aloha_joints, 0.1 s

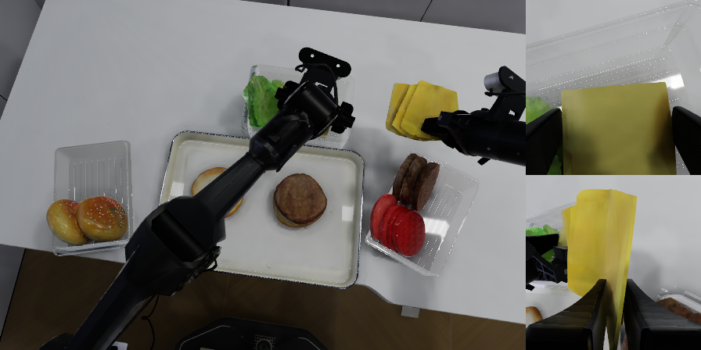R joints -4 107 -86 45 57 -19, 456 -212 149, 42 53 -74, 3 -82 -57, 12. L joints -36 147 -145 11 65 -24, 522 -27 43, 49 -9 -87, -25 -97 -4, 80. Camera 142 17 755, 30 5 -95, 15 -99 0
[-0.623, 2.562, -2.536, 0.200, 1.130, -0.411, 0.80, -0.064, 1.867, -1.496, 0.784, 0.990, -0.332, 0.12]

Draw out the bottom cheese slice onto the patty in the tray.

[-0.629, 2.497, -2.563, 0.202, 1.149, -0.404, 0.75, -0.064, 1.867, -1.496, 0.784, 0.990, -0.332, 0.07]
